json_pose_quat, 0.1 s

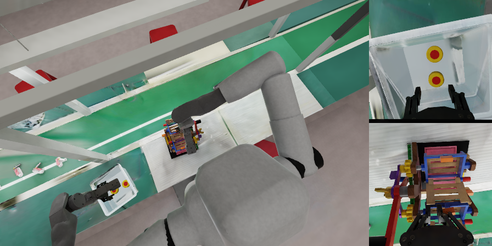R 324 1 166, 5 0 -100, 13 99 0, 13. L 227 487 90, 4 -17 -98, -100 -5 -3, 57. Camera 129 95 1014, 26 -13 -96, -45 -89 0
{"right": {"position": [0.324, 0.001, 0.166], "rotation": [0.024, 0.067, 0.997, -0.001], "gripper": 0.013}, "left": {"position": [0.227, 0.487, 0.090], "rotation": [0.050, 0.720, -0.688, 0.074], "gripper": 0.057}}

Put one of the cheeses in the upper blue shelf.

{"left": {"position": [0.229, 0.503, 0.090], "rotation": [0.045, 0.675, -0.735, 0.054]}}
